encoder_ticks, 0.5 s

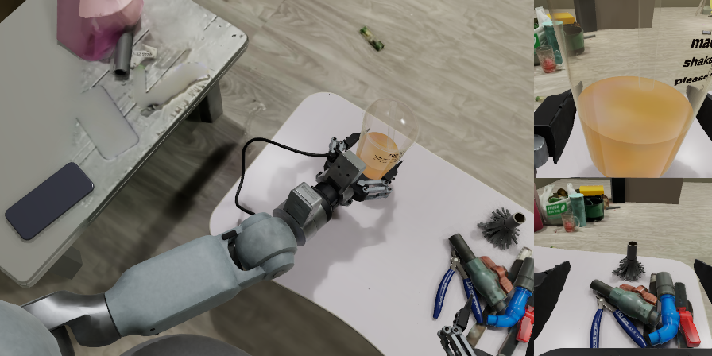R joints -97 73 30 130 13 -13 1, 424 -201 138, 96 16 -24, 16 -99 -1, 92. L joints 58 -73 -2 -94 -18 5 -17, 592 79 54, 96 -19 -19, -20 -98 0, 80. Camera 134 11 930, 31 22 -93, 58 -82 0
949,2880,2391,3522,2198,1901,2056,92,2711,1214,2030,979,1844,2101,1851,80

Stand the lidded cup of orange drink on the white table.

949,2880,2391,3522,2198,1901,2056,92,2654,1203,2084,1084,1830,2040,1879,77
